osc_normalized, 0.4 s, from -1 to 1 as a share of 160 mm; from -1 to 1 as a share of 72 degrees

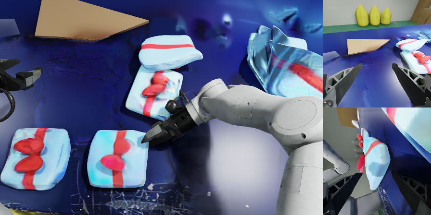R 318 22 59, -48 78 -41, 22 -35 -91, 82. L 458 374 233, 76 -24 -60, -27 -96 3, 82. Camera 112 -39 810, 40 4 -91, 10 -100 0

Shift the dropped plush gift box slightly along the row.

[0.034, -0.126, 0.378, 0.013, 0.006, -0.025, -1.00, -0.248, -0.293, -0.139, 0.005, 0.046, -0.141, -1.00]
